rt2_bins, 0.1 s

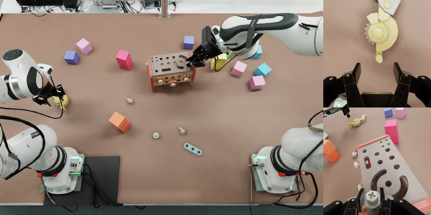R 472 -111 194, -8 73 -68, 97 -11 -22, 32. L 291 582 107, -13 4 -99, 50 -86 -10, 63. Camera -87 27 1040, 35 0 -94, 0 -100 0

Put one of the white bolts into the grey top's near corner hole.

0 128 128 128 128 128 128 254 128 128 128 128 128 128 76
